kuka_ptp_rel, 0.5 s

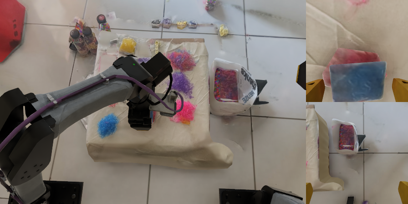R joints -13 78 97 -82 -5 -11, 278 -359 292, 45 -1 -89, -2 -100 0, 93. L joints -45 117 85 -58 8 46, 254 27 34, -9 -10 -99, -100 2 9, 71. Camera 70 -11 716, 31 2 -95, 4 -100 -1

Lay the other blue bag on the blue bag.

L: PTP_REL {A1 1.52, A2 -2.07, A3 4.20, A4 -4.94, A5 -0.03, A6 -1.19}
L: GRIP(72.0)
